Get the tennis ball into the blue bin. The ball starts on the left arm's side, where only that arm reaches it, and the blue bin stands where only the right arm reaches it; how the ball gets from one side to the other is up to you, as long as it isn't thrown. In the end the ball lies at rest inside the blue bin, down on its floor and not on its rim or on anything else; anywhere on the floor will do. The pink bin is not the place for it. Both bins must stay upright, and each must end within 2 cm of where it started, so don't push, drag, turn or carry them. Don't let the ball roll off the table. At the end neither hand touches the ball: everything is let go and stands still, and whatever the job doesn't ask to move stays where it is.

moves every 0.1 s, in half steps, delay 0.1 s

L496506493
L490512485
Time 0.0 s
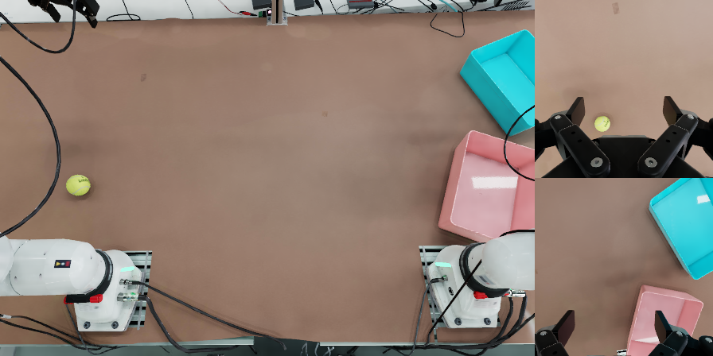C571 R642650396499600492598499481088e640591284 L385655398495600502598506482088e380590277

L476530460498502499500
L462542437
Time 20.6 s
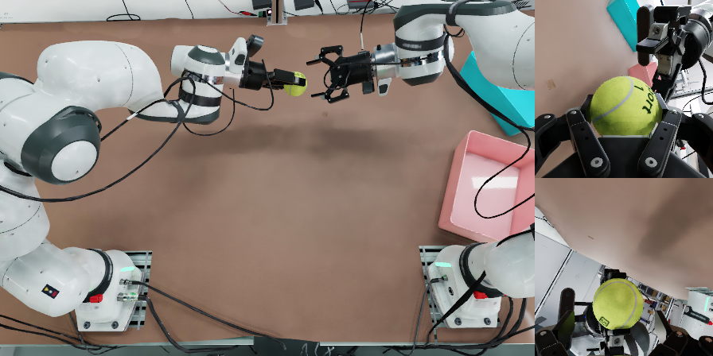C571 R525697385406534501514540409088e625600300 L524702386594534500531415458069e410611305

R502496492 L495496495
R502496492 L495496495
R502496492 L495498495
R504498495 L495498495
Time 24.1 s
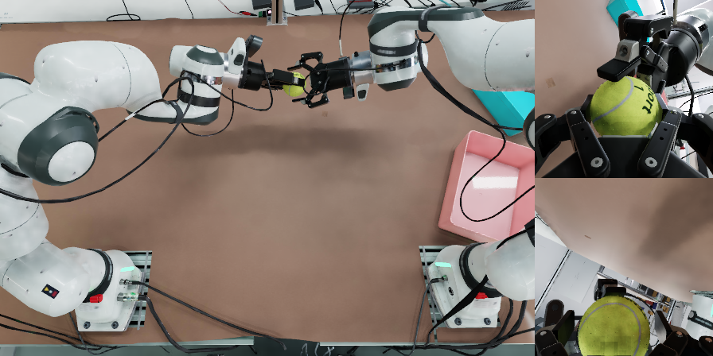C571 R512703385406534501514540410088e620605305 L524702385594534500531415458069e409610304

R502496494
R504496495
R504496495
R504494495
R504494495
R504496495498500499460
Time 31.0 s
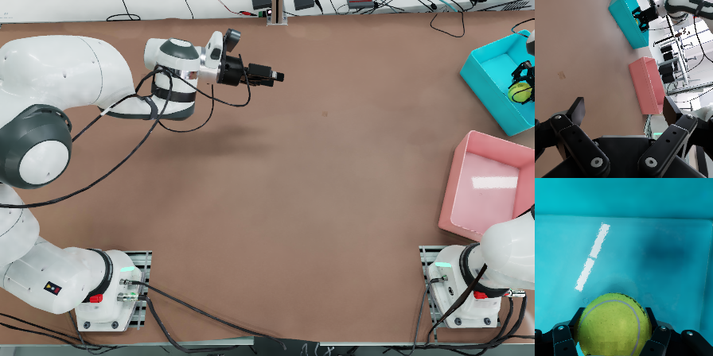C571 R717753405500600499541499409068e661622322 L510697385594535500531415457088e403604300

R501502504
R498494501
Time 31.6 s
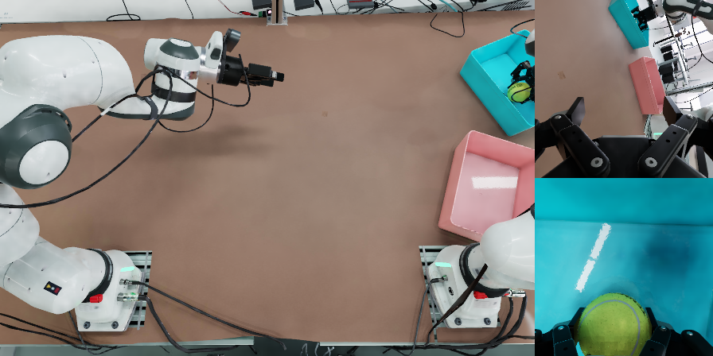C571 R718754406500600500542500409068e661624323 L510697385594535500531415457088e403604300

R495494495
R495494495
R495494495
R496496493
R496496493
R496496493500500500520
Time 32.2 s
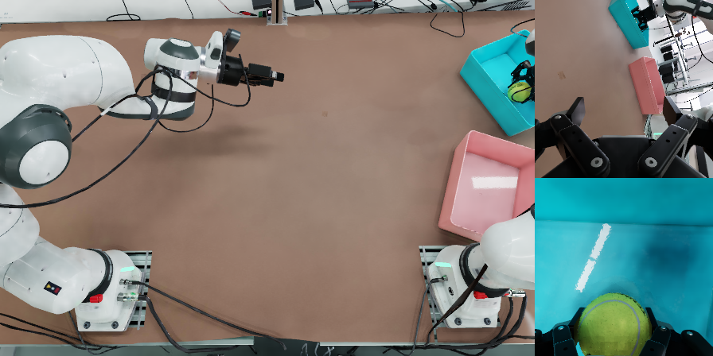C571 R718754407500600500542500409068e661624323 L510697385594535500531415457088e403604300

R496498493500500500520
R495498495500500500520
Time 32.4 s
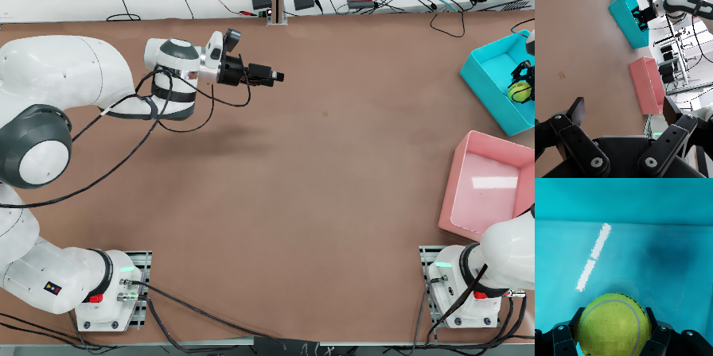C571 R718753406500600500542500409070e661623323 L510697385594535500531415457088e403604300

R497500497500500500515
R498490499
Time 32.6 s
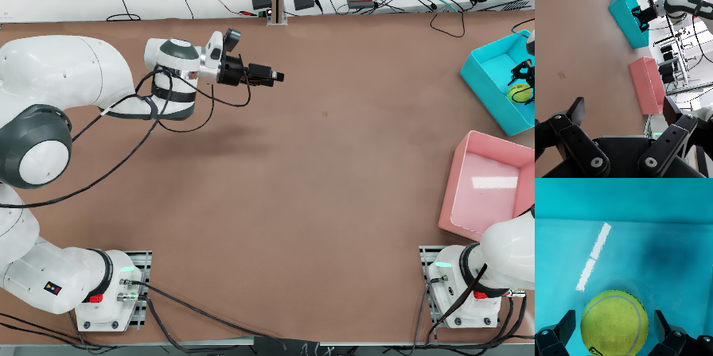C571 R718753406500600500542500409087e661623323 L510697385594535500531415457088e403604300

R500480500
R499448502
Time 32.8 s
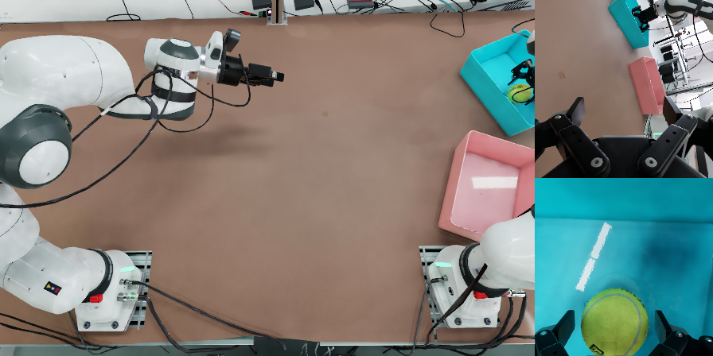C571 R718752406499600500542500409088e661622322 L510697385594535500531415457088e403604300

R500418500
R501380496
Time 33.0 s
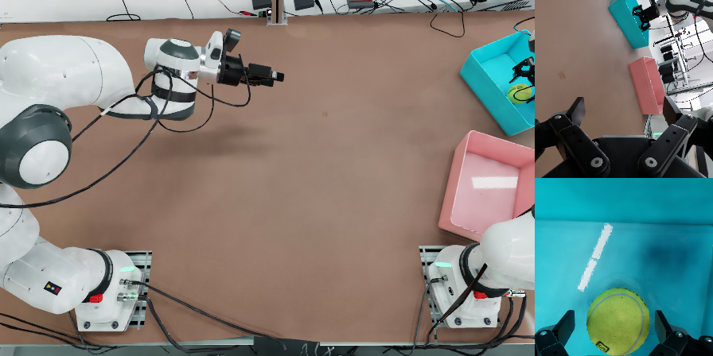C571 R717748407499600501542501409088e661620321 L510697385594535500531415457088e403604300

R502354492
R505358489495498496500
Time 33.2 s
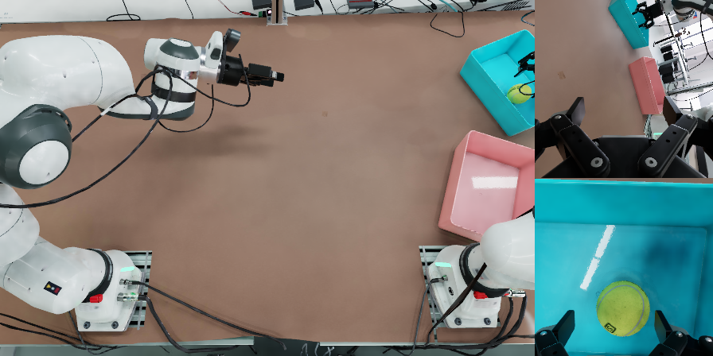C571 R717741407498600502542503409088e660617319 L510697385594535500531415457088e403604300

R508372488493500496500
R510412488493500494500
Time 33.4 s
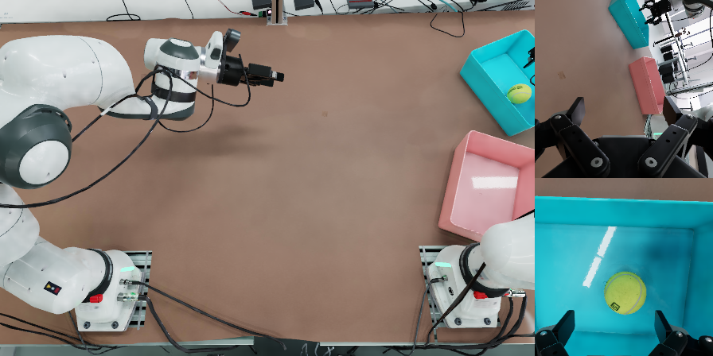C571 R716729407497600503543504410088e659612315 L510697385594535500531415457088e403604300

R515444492491502493500
R517478492492502492500
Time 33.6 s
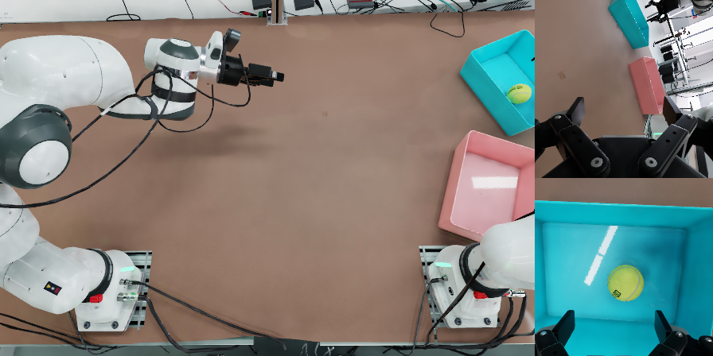C571 R716721407496600503543504410088e658609312 L510697385594535500531415457088e403604300

R518496495492504492500
R519502497492504492500
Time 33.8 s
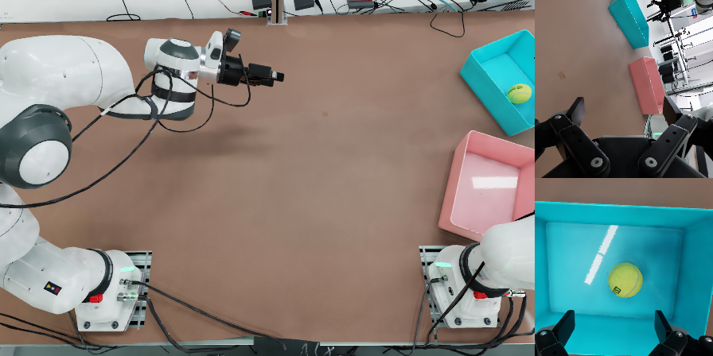C571 R716719406496600503544504410088e658608311 L510697385594535500531415457088e403604300

R519502497492504492500
R519502497492504492500
R519502497492504492500
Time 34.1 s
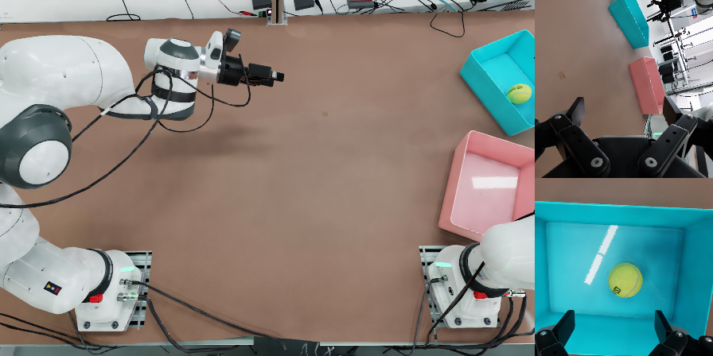C571 R716719406496600503544504410088e658608311 L510697385594535500531415457088e403604300

R516502501493504494500
R512502503495502496500
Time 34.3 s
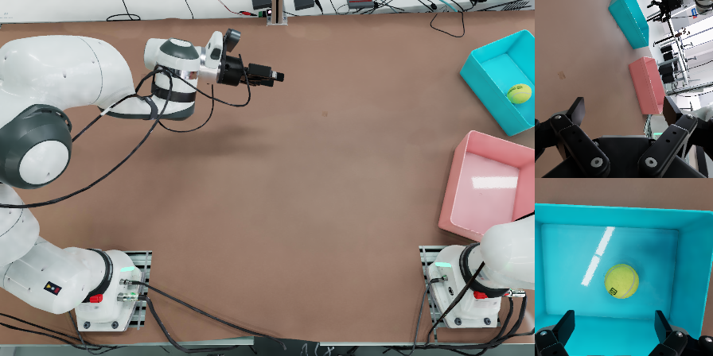C571 R717719405498600501543502410088e657608311 L510697385594535500531415457088e403604300

R510504507
R508506508
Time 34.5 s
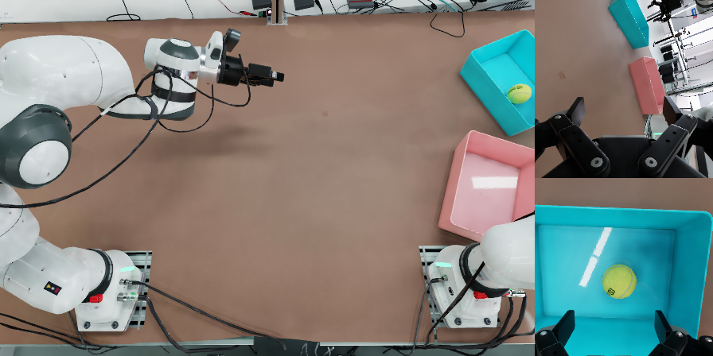C571 R717719405499600500542500409088e657608311 L510697385594535500531415457088e403604300

R507506506
R503506503
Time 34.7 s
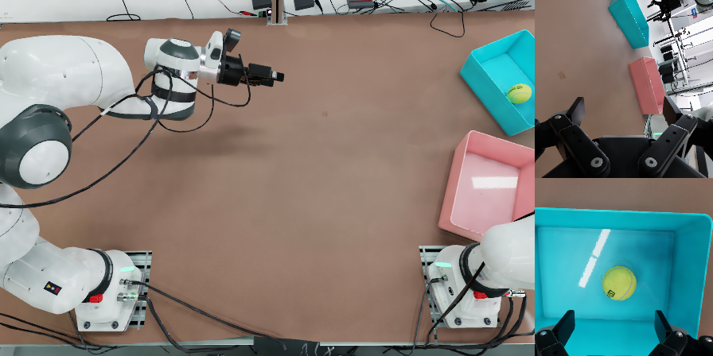C571 R718719406499600499542500409088e658609312 L510697385594535500531415457088e403604300

hold
hold
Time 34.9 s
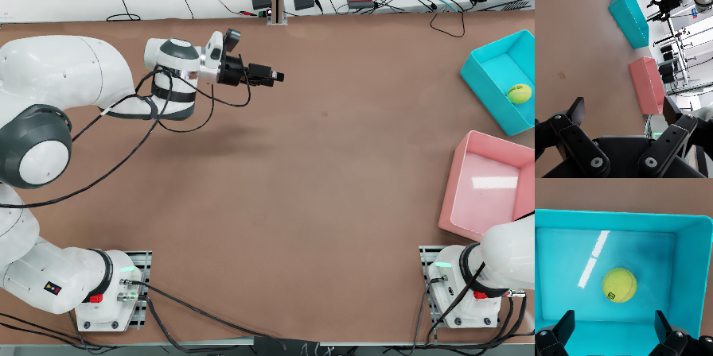C571 R718720406500600499542499409088e658610312 L510697385594535500531415457088e403604300

R498496499
R499496498
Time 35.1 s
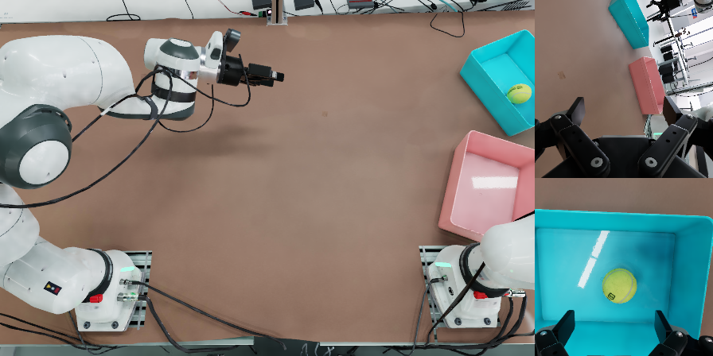C571 R718720406500600499542499409088e658610313 L510697385594535500531415457088e403604300

R499496498
R499498498
R499498498
R497498497
R497498497
R497498497
R497498497
R497498497
R497498497
R497498497
R497498497
R497498497
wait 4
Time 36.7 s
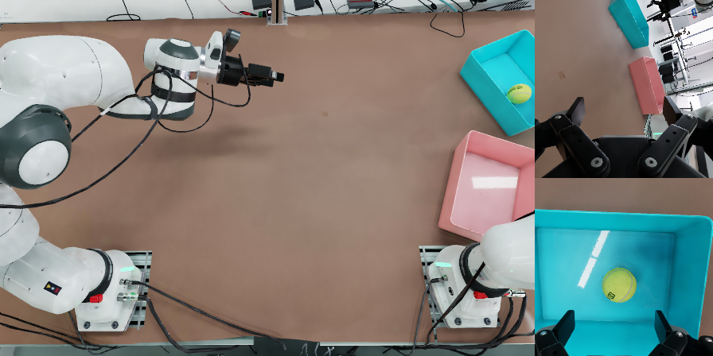C571 R718719406499600499542499409088e658610312 L510697385594535500531415457088e402604300

done
